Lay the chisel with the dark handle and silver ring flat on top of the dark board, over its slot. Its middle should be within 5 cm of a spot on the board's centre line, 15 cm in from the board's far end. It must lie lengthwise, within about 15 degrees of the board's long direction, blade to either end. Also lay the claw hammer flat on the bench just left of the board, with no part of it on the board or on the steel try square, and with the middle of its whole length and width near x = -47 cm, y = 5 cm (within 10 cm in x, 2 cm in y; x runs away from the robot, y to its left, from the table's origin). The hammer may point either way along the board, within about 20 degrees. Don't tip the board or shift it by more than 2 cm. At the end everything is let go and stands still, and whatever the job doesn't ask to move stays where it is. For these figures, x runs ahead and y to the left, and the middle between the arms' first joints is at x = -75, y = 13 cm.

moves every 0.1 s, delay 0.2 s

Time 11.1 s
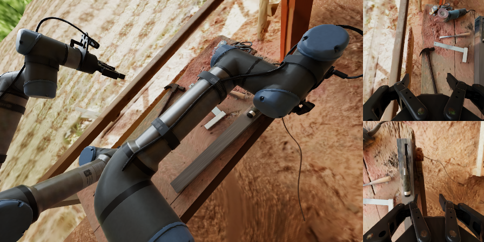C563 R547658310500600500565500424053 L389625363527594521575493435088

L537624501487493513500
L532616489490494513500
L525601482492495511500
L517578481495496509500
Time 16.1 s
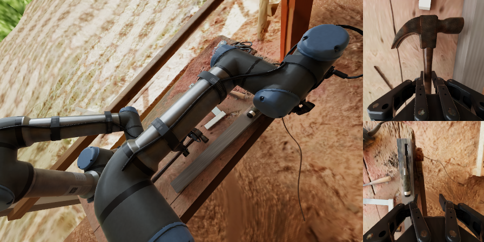C563 R547658310500600500565500424053 L437697286500600500567500426022

hold
L500506500
L500512500
L500517500
L500512500
L500507500
L500504500
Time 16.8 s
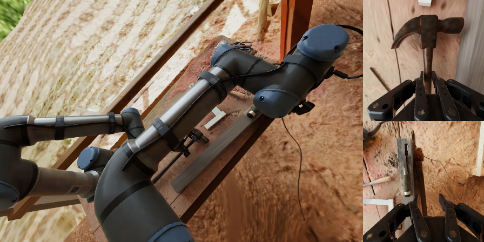C563 R547658310500600500565500424053 L437701286500600500567500426022

L500503500500500500530
L500502500500500500530
L500500500500500500530
L500500500500500500520
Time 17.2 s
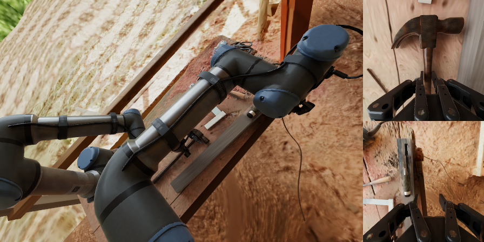C563 R547658310500600500565500424053 L437703286500600500567500426027

L500493500500500501507
L500485500
L500467500
L501455500
